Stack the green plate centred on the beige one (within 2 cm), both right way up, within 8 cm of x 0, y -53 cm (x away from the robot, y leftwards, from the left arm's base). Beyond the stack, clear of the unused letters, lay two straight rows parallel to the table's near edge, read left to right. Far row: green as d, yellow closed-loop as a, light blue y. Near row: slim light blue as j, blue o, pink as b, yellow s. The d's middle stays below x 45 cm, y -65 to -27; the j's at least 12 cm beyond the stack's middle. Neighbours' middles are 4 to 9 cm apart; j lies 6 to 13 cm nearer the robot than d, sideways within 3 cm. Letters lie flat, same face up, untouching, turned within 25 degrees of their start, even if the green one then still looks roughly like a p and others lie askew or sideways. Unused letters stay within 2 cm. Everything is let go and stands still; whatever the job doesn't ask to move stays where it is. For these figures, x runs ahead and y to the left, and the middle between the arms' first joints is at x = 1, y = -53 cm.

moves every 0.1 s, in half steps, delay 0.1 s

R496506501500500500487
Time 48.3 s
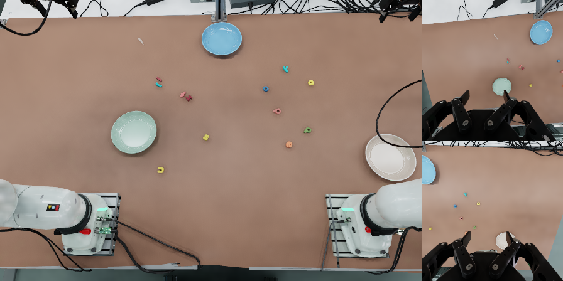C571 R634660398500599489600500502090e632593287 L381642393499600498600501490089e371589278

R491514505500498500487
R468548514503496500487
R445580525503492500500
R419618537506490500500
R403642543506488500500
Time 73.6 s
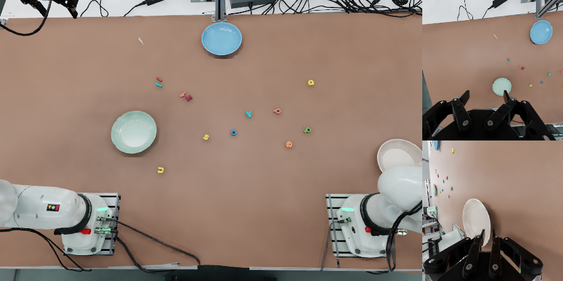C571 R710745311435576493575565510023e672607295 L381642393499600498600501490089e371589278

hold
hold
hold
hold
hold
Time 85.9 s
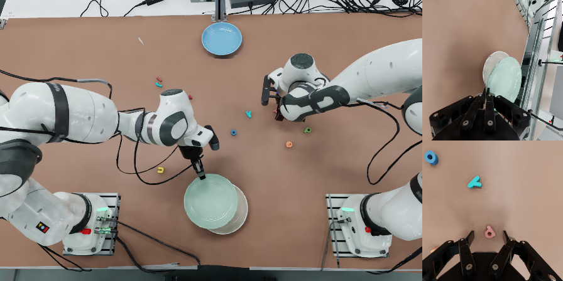C571 R563757368501600499518501598076e609605304 L489735286519579442522439424006e399598286

R497502503 L568554485500516506494
R497502503 L535560502500508506494
L513550512
L504538515
L502520514
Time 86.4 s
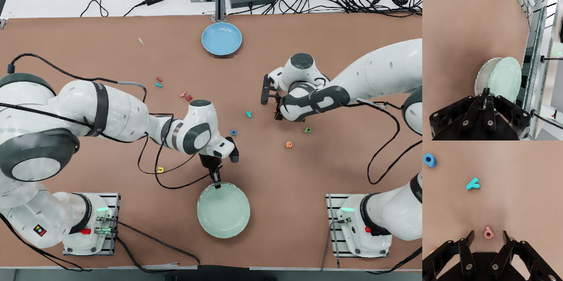C571 R562757369500600500519500598076e609605304 L495745283516579440520438424006e408605293

L502508514
L502502514
L500500516
L499500514
L499500514
L499500514
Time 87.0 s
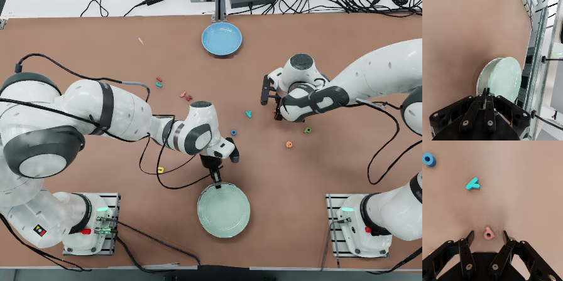C571 R562757369500600500519500598076e609605304 L495746283516579441519439424006e409606294

L500500513
L501500507
hold
hold
L497498497
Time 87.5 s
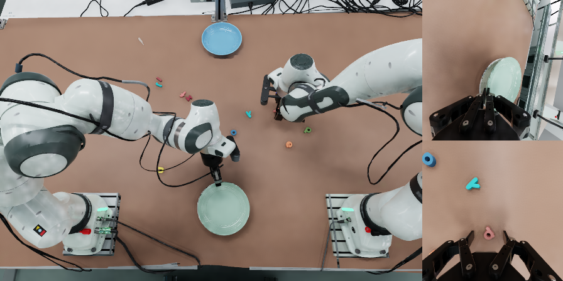C571 R562757369500600500519500598076e609605304 L495746285515580442519440422006e409606294

L497498497
L497496497
L497496497
L499496498
hold
hold
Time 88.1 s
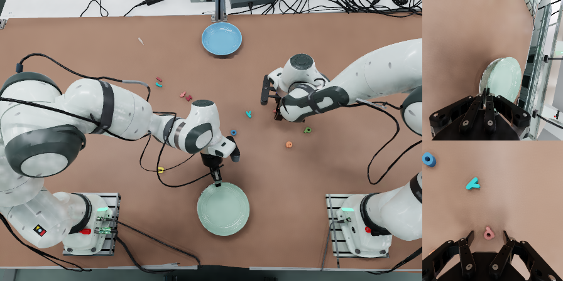C571 R562757369500600500519500598076e609605304 L495746285514580441520440423006e409606294

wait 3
L500502500
L500504500
R501498502500500500460 L500510500
R503498503500500500460 L500518500
R503498503500500500460 L500520500
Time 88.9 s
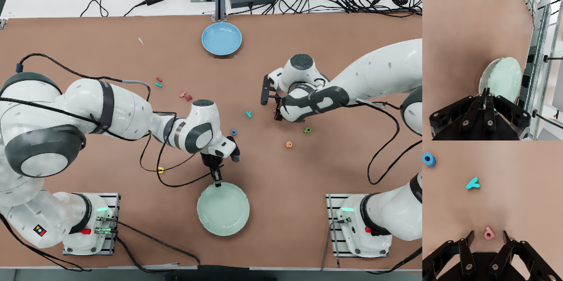C571 R562757369500600500519500598051e609605305 L495746285514580441520439423006e409607294

R503498503500500500460 L500520500
R500498503500500500460 L501518502502500499514
R500498503500500500464 L503516503502500499509
R500498503500498500474 L504514505503500497509
R500498503500498500474 L504512505
